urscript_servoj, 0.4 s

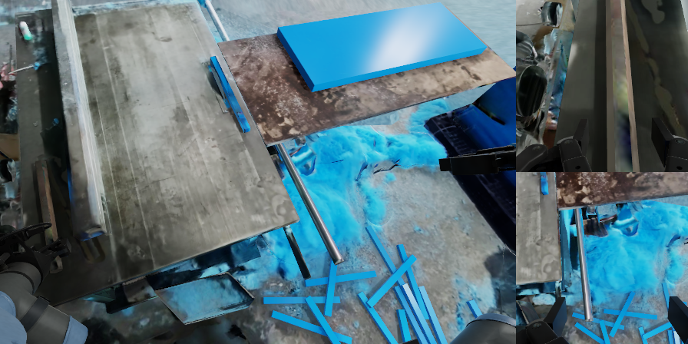R joints -72 -54 -112 -77 83 14, 372 -353 1102, 47 1 -88, 3 -100 0, 88. L joints -44 -114 -143 21 68 27, 501 492 707, 63 12 -77, 20 -98 0, 57. Camera 210 99 1493, 45 -20 -87, -23 -97 11
servoj([-1.2483, -0.9369, -1.9551, -1.3428, 1.4402, 0.2424]) # right
rq_move(0) # right
servoj([-0.7656, -1.9959, -2.4872, 0.3717, 1.1938, 0.4752]) # left
rq_move(89) # left

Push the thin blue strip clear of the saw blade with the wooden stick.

servoj([-0.7734, -2.0721, -2.4713, 0.4338, 1.1982, 0.4682]) # left
rq_move(204) # left
